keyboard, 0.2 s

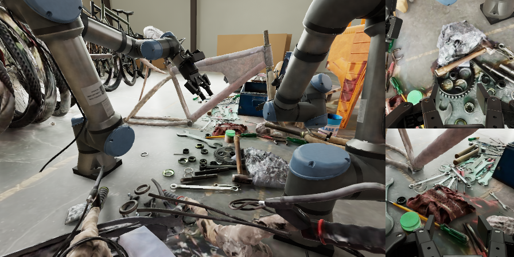R 349 274 948, -40 52 76, 86 -7 51, 60. L 64 193 854, 58 75 -31, -61 15 -78, 52. Camera 477, 0 38 93, 100 0 0

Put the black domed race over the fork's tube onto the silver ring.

R> a49 f8 s15 k3 e3 L> a26 f31 s36 k3 e5 j1
